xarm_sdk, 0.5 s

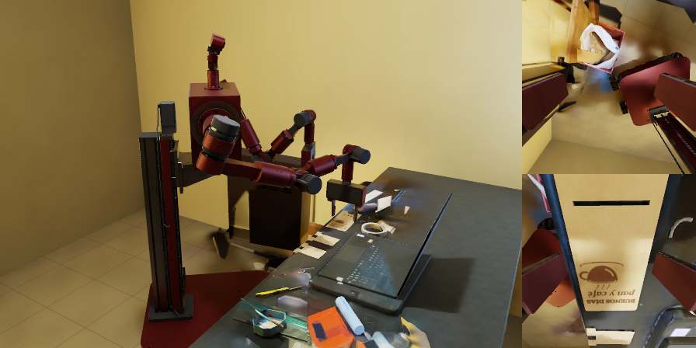R 569 -25 26, -1 -1 -100, 78 -63 0, 92. L 470 260 111, 0 1 -100, -37 -93 -1, 92. Base. Camera -10 -1753 867, 12 93 -34, 99 -13 0
right.set_servo_cartesian([569.1, -25.0, 25.7, -179.9, 0.5, 50.9])
right.set_gripper_position(850)
left.set_servo_cartesian([470.3, 260.2, 110.7, -179.5, 0.2, -21.6])
left.set_gripper_position(847)
base.move(0.0, 0.0, 0.0)

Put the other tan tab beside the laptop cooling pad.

right.set_servo_cartesian([570.8, -24.9, 55.5, -179.9, 0.4, 50.9])
left.set_servo_cartesian([470.3, 260.1, 110.7, -179.4, 0.2, -21.5])
